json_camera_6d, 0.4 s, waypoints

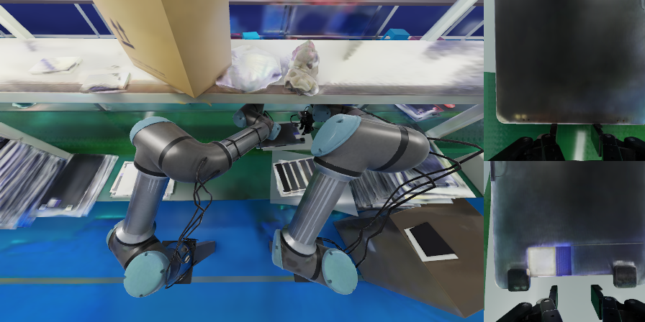R 422 -208 942, 0 47 88, -13 -87 47, 45. L 71 -161 922, -2 48 88, 14 87 -47, 45. Camera 767, 1 -47 -88
{"right": {"position": [0.422, -0.208, 0.942], "rotation": [-0.991, 0.118, -0.060, -0.132, -0.873, 0.470], "gripper": 0.045}, "left": {"position": [0.071, -0.161, 0.922], "rotation": [0.990, -0.114, 0.085, 0.141, 0.871, -0.470], "gripper": 0.045}}

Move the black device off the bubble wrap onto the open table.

{"right": {"position": [0.376, -0.167, 0.916], "rotation": [-0.990, 0.123, -0.063, -0.138, -0.870, 0.473], "gripper": 0.045}, "left": {"position": [0.037, -0.122, 0.890], "rotation": [0.992, -0.111, 0.065, 0.129, 0.873, -0.471], "gripper": 0.046}}
